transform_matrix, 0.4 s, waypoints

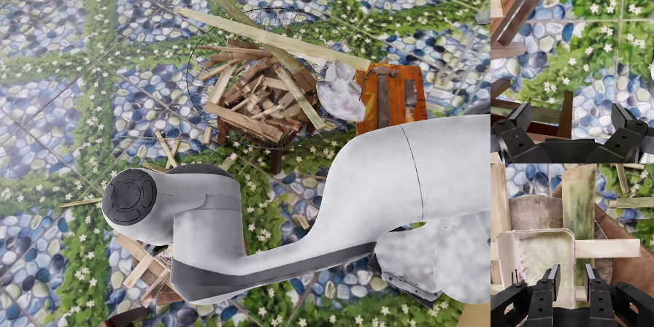R 518 73 328, 7 0 -100, -2 -100 0, 26. L 322 274 317, -2 2 -100, -100 2 2, 85. Camera 321 63 987, 24 -30 -92, -80 -60 -2
right matrix: 0.997 -0.019 0.071 0.518 -0.019 -1.000 0.003 0.073 0.071 -0.004 -0.997 0.328; gripper: 0.026
left matrix: -0.016 -1.000 -0.023 0.322 -1.000 0.015 0.019 0.274 -0.019 0.024 -1.000 0.317; gripper: 0.085

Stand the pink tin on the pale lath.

right matrix: 0.997 -0.016 0.072 0.510 -0.017 -1.000 0.003 0.073 0.072 -0.004 -0.997 0.376
